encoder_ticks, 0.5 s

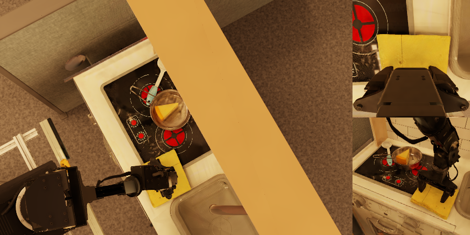R joints -16 13 36 7 40 -19, 261 -64 19, 0 6 -100, -5 -100 -6, 56. Camera 273 -112 1296, 7 12 -99, 89 -46 0
1868,2200,2454,2126,2499,1837,56

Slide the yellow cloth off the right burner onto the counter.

1866,2172,2501,2127,2486,1813,56
